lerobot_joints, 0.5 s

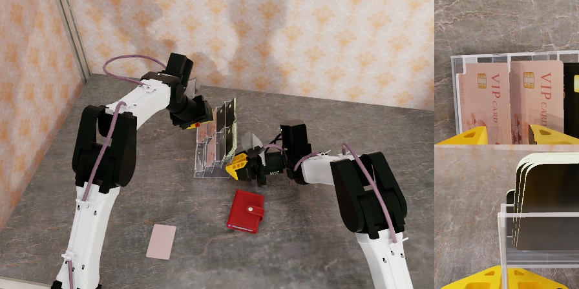R joints 25 147 98 14 -70 -34, 436 72 44, -15 97 -20, 99 15 1, 2. L joints -5 136 116 -40 18 -27, 564 169 71, 42 -36 -83, 13 -88 45, 27. Camera -193 -1 868, 64 11 -76, 17 -99 0
{"right_j1.pos": 25.2, "right_j2.pos": 147.2, "right_j3.pos": 98.1, "right_j4.pos": 14.4, "right_j5.pos": -70.0, "right_j6.pos": -33.9, "right_grip.pos": 2, "left_j1.pos": -5.0, "left_j2.pos": 136.2, "left_j3.pos": 116.5, "left_j4.pos": -40.0, "left_j5.pos": 17.6, "left_j6.pos": -26.9, "left_grip.pos": 29}

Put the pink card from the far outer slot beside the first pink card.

{"right_j1.pos": 25.2, "right_j2.pos": 147.2, "right_j3.pos": 98.1, "right_j4.pos": 14.4, "right_j5.pos": -70.0, "right_j6.pos": -33.9, "right_grip.pos": 0, "left_j1.pos": -5.0, "left_j2.pos": 137.1, "left_j3.pos": 113.7, "left_j4.pos": -36.5, "left_j5.pos": 17.6, "left_j6.pos": -26.9, "left_grip.pos": 30}
